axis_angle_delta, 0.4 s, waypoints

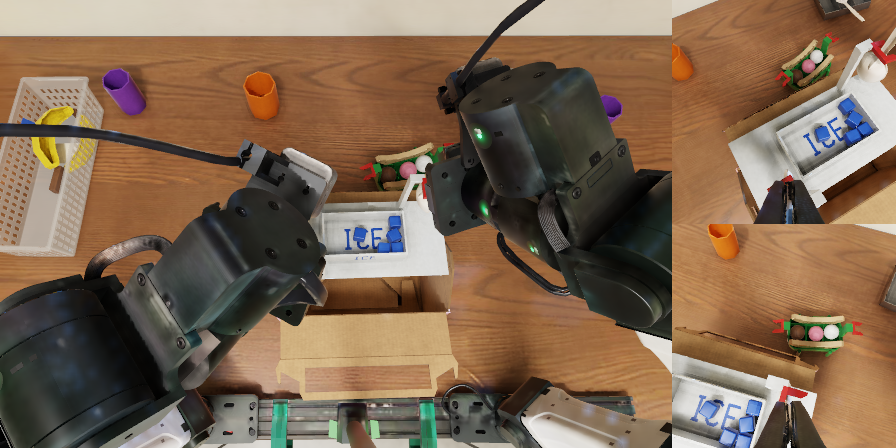R 268 -84 382, 63 19 -75, 31 -95 1, 3. L 197 68 384, 64 -32 -70, -46 -89 -1, 4. Camera 61 33 788, 33 -1 -94, 0 -100 1

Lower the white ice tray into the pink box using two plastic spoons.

right position: -1.8 0.1 -0.1; rotation: 0.73 0.31 -0.61 1.2; gripper: 0.0
left position: -1.7 0.0 -0.4; rotation: 0.47 0.48 -0.74 1.0; gripper: 0.0
